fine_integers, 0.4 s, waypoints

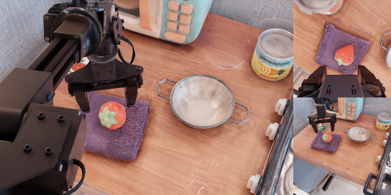R 286 82 82, -3 -1 -100, 56 -83 -1, 50. Camera -3 -115 599, 50 24 -83, 43 -90 0
28650,8180,8223,-30004,-9249,561,5048

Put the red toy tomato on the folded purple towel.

29056,8215,9627,-30019,-9363,132,5160
